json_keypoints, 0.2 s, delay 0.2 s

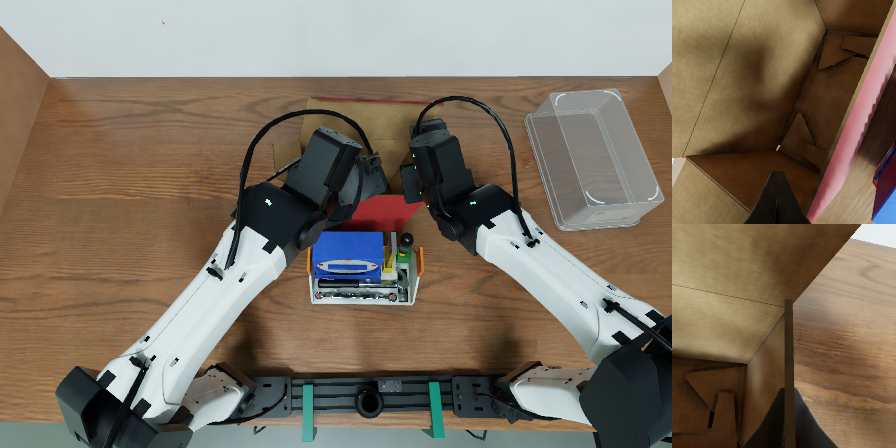R 402 -100 184, 74 0 -67, 13 -98 14, 2. L 336 73 241, 62 -14 -77, -76 -36 -54, 0. Camera 32 53 820, 37 2 -93, 0 -100 -2
{"right": {"points": [312.7, -99.6, 264.4, 400.3, -88.7, 182.3, 403.2, -110.7, 185.6]}, "left": {"points": [262.1, 89.5, 333.8, 328.8, 69.7, 235.6, 344.0, 76.9, 246.4]}}

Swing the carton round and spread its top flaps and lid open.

{"right": {"points": [299.0, -79.2, 262.9, 388.3, -72.9, 182.4, 390.2, -92.6, 185.5]}, "left": {"points": [249.9, 121.1, 365.7, 336.0, 98.8, 284.6, 345.4, 114.5, 292.7]}}
